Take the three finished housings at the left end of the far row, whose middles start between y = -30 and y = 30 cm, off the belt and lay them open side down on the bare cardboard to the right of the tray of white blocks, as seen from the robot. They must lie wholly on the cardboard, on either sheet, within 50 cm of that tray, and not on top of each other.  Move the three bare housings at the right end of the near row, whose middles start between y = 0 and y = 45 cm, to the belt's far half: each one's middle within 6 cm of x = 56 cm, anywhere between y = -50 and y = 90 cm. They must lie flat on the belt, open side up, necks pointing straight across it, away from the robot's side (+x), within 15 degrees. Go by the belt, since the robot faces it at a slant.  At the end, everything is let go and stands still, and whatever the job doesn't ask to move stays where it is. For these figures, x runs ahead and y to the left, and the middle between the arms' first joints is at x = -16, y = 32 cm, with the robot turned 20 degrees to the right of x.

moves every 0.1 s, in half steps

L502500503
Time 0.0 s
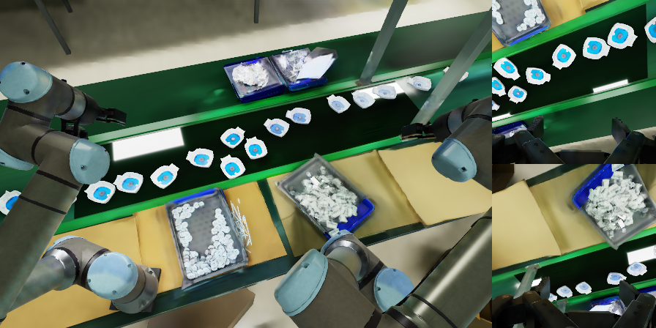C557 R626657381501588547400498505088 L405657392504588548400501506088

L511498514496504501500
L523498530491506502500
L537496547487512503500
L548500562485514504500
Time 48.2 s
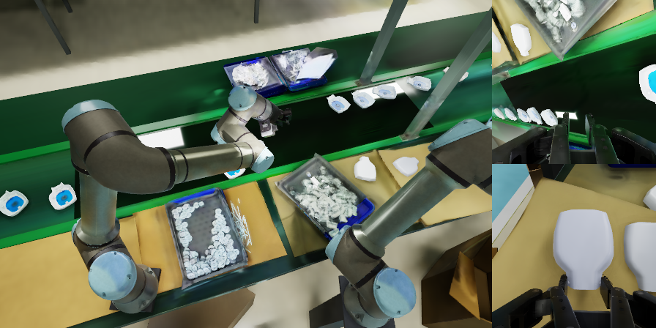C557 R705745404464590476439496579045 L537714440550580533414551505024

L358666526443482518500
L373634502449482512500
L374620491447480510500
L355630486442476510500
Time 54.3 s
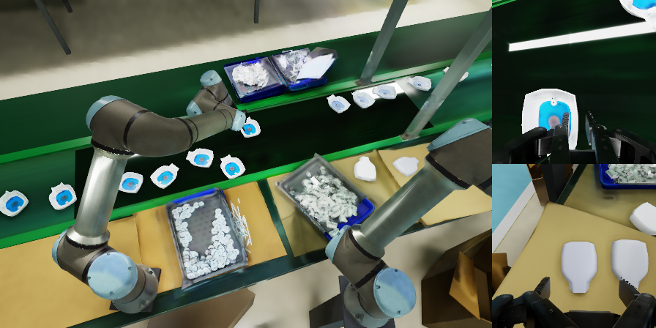C557 R705727404464590476439496579087 L499758469538593496411535472024

L491480502
L484460502
L477440503
L477436503
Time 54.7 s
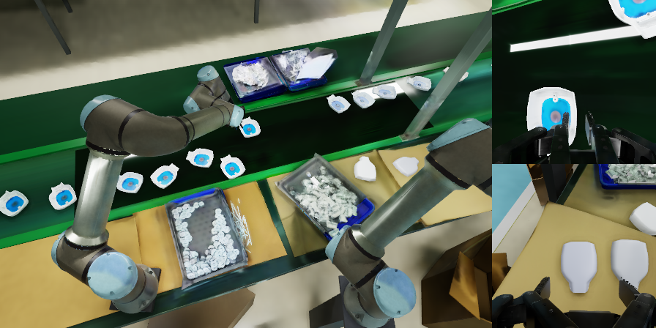C557 R705727404464590476439496579087 L496752470538593495411535472024

L486458501
L494480502
L501496502
hold
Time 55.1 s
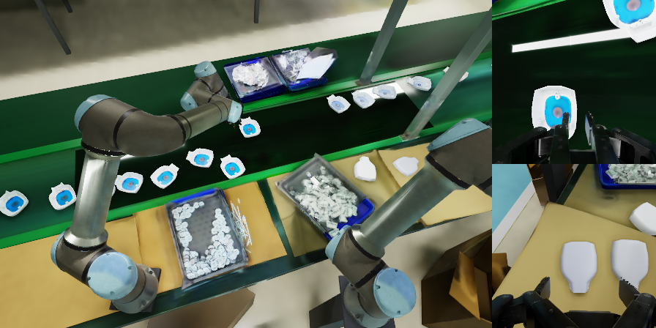C557 R705727404464590476439496579087 L495748470538593496411535472024

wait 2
L505502491498500504500
L517508464488496514500
L532516427476488528500
L539518394469482542500
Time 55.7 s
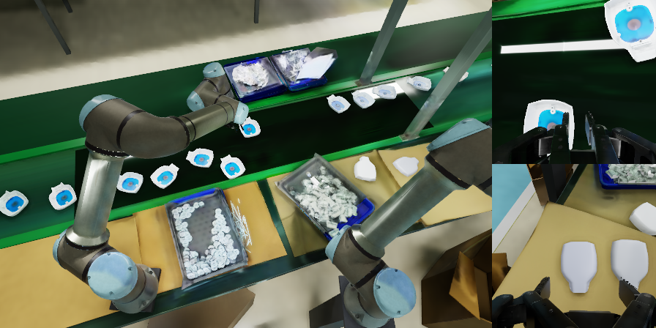C557 R705727404464590476439496579087 L499750461527596488409521465024

L536514371469480552500
L528504360472482559500
L516492361478484560500
L507482378486486557500
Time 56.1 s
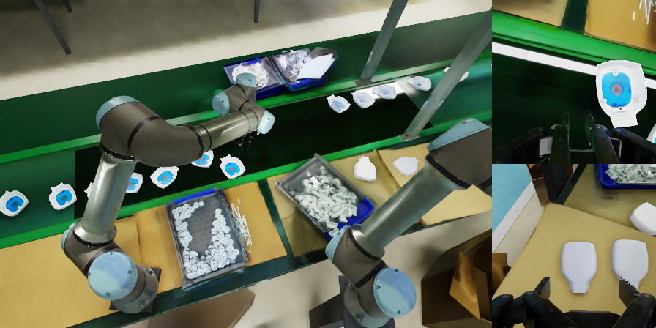C557 R705727404464590476439496579087 L503752439497596474412485455024

L499478404493490546500
L499482440496494531500
L499490476498498514500
L502496496
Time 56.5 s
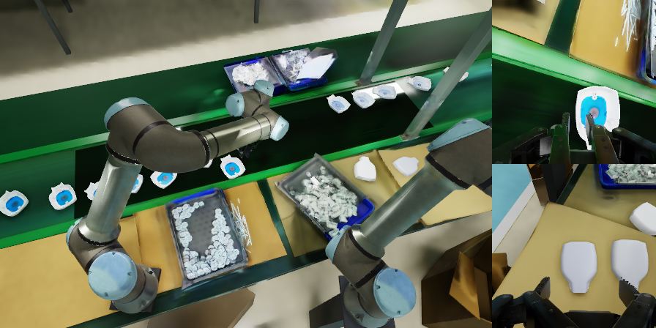C557 R705727404464590476439496579087 L503748426478592469420465452024

hold
hold
hold
L498510497
L497518492
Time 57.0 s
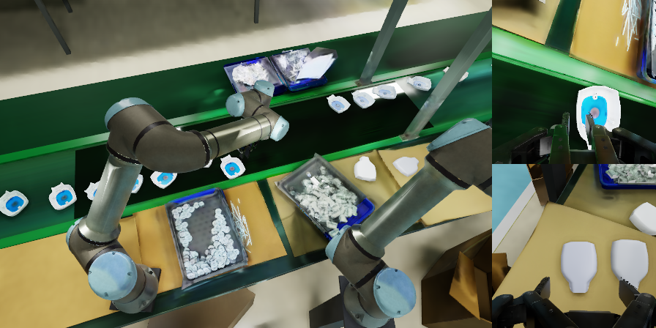C557 R705727404464590476439496579087 L503749426478593469420465452024

L494524489
L494524489
L493524491
L493524491
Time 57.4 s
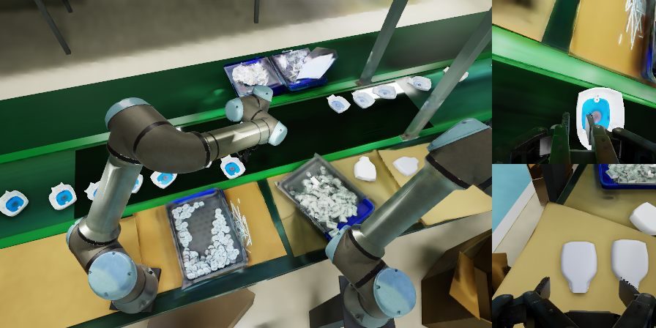C557 R705727404464590476439496579087 L502753424478593469420465452024

L493526491
L495526491
L495524491
L495522491
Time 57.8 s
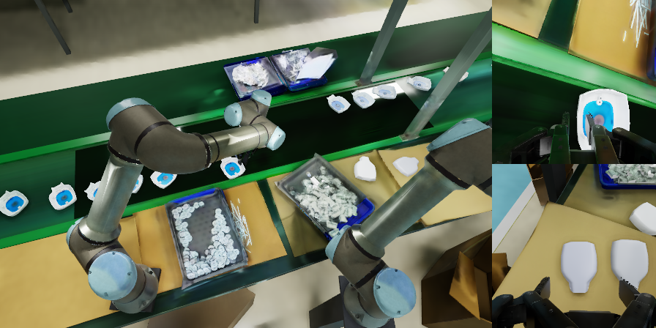C557 R705727404464590476439496579087 L501758423478593469420465452024

L495514494500500500477
L498506497500500500477
L500500500500500500477
L500498500500500500491
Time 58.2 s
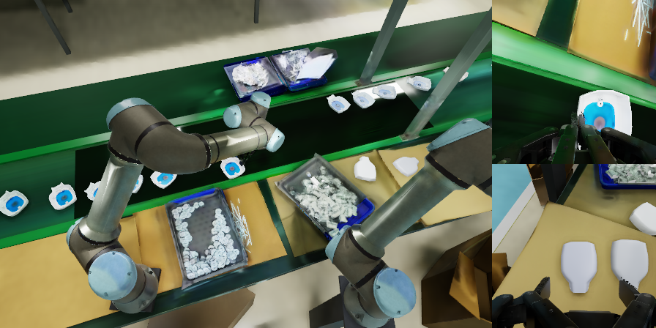C557 R705727404464590476439496579087 L500759422478593469420465452002

hold
hold
L495472514500504500500
L492444529500508500498
L482422559500512500498
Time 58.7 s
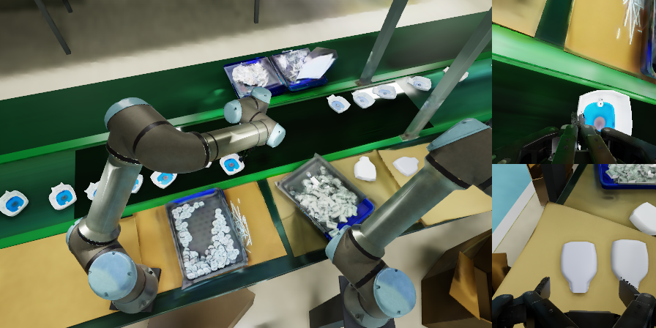C557 R705727404464590476439496579087 L499753425476592470418464455002

L476422577500512500498
L472430588500510500498
L472438585500510500498
L482464552
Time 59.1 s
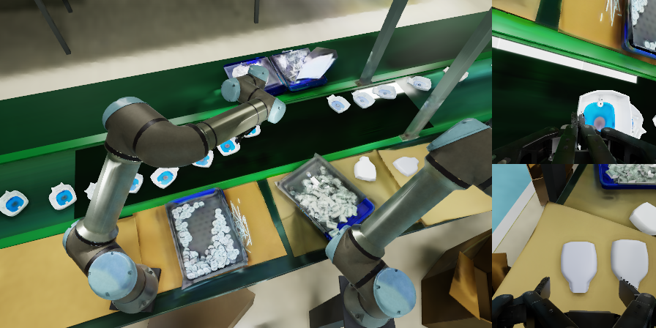C557 R705727404464590476439496579087 L495740440475592472415465460002

L492486522
hold
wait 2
L494518532500504500498
L476562600500516500498
